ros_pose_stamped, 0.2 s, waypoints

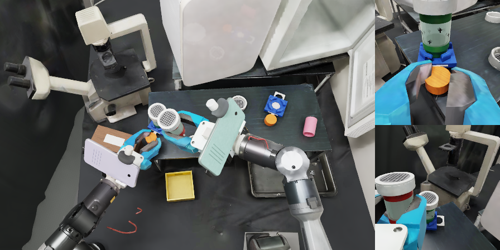R 311 -18 322, 52 79 -32, 85 -52 10, 44. L 339 60 178, 79 -51 -35, -54 -84 0, 26. Camera 57 -44 910, 40 -2 -92, -5 -100 0
right_pose: {position: {x: 0.3113, y: -0.0182, z: 0.3219}, orientation: {x: -0.694, y: -0.424, z: -0.527, w: 0.248}}
right_gripper: {position: 0.0436}
left_pose: {position: {x: 0.3393, y: 0.0597, z: 0.1777}, orientation: {x: 0.790, y: -0.232, z: 0.545, w: 0.160}}
left_gripper: {position: 0.0260}

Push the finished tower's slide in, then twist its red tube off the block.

right_pose: {position: {x: 0.3114, y: -0.0177, z: 0.3218}, orientation: {x: -0.694, y: -0.423, z: -0.526, w: 0.250}}
right_gripper: {position: 0.0000}
left_pose: {position: {x: 0.3401, y: 0.0593, z: 0.1784}, orientation: {x: 0.786, y: -0.238, z: 0.550, w: 0.153}}
left_gripper: {position: 0.0000}
